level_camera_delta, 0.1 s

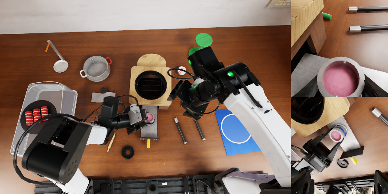R 108 588 199, -39 92 4, 76 35 -56, 74. L 6 761 199, 87 44 21, 24 -1 -97, 44. Camera 796, 0 93 36, 100 0 0

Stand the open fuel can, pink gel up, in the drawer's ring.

R500500500500500500501 L501497502501500500456
